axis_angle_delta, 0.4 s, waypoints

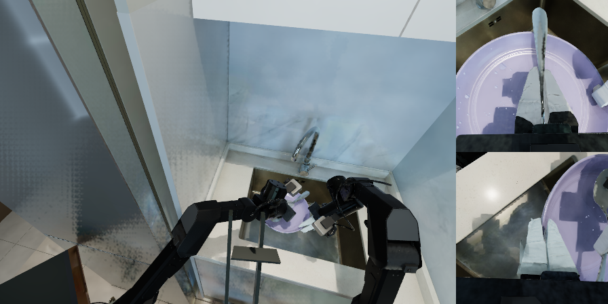R 300 -223 136, -8 56 -82, 72 60 34, 4. L 376 -184 159, 51 -66 -56, -79 -61 -1, 6. Camera -78 33 884, 70 3 -71, 6 -100 1

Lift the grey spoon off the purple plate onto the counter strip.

right position: 0.0 0.0 0.0; rotation: 0.44 -0.73 0.52 0.1; gripper: 0.0
left position: 0.0 0.2 2.2; rotation: -0.94 -0.25 0.24 1.8; gripper: 0.0
